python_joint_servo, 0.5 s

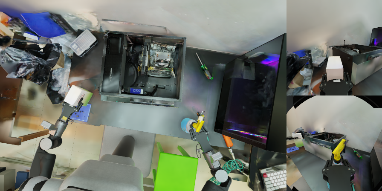R joints -52 26 39 -102 43 -17 61, 280 -360 181, 83 56 -9, 56 -83 0, 33. L joints 53 20 -15 -116 -25 -20 -21, 322 279 153, 95 -29 -8, -29 -96 1, 55. Camera 338 -84 1028, 6 1 -100, 16 -99 0
right.servo_j([-0.901, 0.447, 0.689, -1.777, 0.758, -0.296, 1.070])
right.gripper.move(0.033)
left.servo_j([0.930, 0.356, -0.255, -2.020, -0.438, -0.354, -0.373])
left.gripper.move(0.055)

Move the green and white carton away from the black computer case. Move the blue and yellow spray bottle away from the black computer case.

right.servo_j([-0.867, 0.485, 0.653, -1.642, 0.788, -0.369, 1.054])
right.gripper.move(0.026)
left.servo_j([0.739, 0.355, -0.229, -1.869, -0.428, -0.324, -0.363])
left.gripper.move(0.048)
